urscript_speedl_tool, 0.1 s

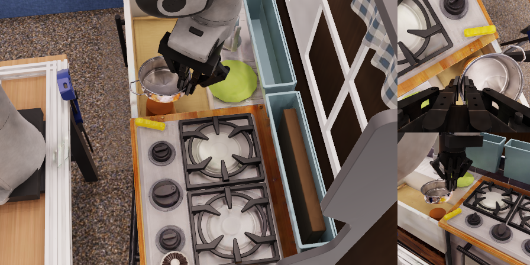R -21 765 521, -21 97 -9, -90 -16 40, 7. Camera 803, 0 88 48, 100 0 0

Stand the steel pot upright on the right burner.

speedl(in_tool([0.000, 0.000, 0.000, 0.00, 0.00, 0.00]), a=5)
rq_move(255)
